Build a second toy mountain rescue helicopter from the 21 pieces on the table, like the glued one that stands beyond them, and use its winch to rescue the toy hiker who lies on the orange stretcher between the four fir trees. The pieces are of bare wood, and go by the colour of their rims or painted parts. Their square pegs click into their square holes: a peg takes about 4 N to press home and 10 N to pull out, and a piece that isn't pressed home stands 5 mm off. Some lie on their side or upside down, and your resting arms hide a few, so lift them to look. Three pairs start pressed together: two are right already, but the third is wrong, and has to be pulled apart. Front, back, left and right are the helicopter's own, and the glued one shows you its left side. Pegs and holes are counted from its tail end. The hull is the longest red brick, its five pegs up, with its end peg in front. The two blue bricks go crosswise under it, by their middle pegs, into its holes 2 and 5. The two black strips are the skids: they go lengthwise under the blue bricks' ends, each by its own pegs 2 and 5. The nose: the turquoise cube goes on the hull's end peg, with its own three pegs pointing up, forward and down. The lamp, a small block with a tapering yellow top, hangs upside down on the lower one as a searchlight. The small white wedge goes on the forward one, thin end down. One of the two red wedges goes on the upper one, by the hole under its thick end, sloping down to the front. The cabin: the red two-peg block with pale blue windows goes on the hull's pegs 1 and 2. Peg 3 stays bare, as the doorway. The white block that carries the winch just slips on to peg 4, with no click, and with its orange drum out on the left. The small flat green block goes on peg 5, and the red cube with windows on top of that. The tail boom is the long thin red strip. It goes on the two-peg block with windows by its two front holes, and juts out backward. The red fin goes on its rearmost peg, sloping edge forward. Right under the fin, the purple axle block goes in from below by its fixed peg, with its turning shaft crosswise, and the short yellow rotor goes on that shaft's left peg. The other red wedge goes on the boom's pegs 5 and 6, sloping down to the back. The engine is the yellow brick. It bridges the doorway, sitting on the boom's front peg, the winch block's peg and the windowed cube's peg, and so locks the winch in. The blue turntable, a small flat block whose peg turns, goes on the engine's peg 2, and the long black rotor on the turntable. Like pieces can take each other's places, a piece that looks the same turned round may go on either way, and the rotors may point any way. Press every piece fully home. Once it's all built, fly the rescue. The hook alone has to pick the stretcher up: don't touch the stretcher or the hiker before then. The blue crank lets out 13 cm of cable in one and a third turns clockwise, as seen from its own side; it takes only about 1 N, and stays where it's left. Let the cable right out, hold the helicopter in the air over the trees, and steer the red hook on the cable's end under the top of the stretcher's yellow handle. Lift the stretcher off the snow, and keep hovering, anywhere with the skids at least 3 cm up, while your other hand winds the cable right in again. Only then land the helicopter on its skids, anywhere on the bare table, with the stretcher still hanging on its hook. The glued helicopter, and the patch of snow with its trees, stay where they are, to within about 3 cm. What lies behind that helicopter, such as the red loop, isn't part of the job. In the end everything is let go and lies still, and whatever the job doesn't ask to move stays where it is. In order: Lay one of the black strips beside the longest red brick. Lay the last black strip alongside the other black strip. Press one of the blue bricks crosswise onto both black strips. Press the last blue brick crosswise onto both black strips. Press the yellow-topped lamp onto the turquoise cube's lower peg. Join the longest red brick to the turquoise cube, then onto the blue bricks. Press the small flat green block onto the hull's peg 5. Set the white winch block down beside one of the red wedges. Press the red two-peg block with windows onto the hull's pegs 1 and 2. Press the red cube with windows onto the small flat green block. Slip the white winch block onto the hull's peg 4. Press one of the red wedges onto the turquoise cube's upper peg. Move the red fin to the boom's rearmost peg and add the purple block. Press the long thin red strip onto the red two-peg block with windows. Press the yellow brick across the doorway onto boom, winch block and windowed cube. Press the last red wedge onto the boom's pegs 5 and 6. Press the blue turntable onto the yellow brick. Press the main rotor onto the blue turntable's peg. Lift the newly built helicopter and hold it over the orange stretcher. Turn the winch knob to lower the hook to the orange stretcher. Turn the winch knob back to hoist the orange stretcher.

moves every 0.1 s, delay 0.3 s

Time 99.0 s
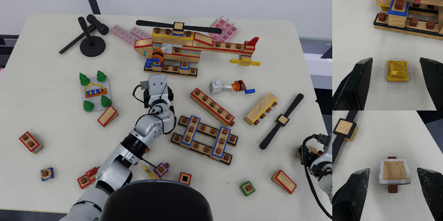C565 R608662293527572563592500460055e583600231 L496661345492551586600501509055e472636272

hold
hold
hold
R501508501 L501509501
